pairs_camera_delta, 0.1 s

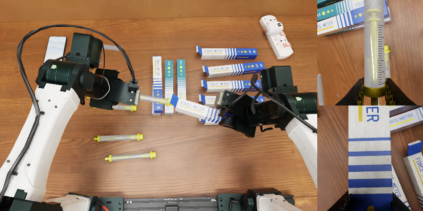R 197 39 663, -46 15 88, 31 -90 31, 32. L -113 -35 653, 33 9 94, -17 98 -4, 21. Camera 801, -1 -34 -94

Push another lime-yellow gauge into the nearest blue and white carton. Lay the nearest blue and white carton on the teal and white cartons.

R: position x=+0 y=+0 z=+0 rotation rx=-0.1 ry=+0.0 rz=+0.0 grip=-3 | L: position x=+3 y=+3 z=+3 rotation rx=-0.9 ry=-2.4 rz=-0.7 grip=-21
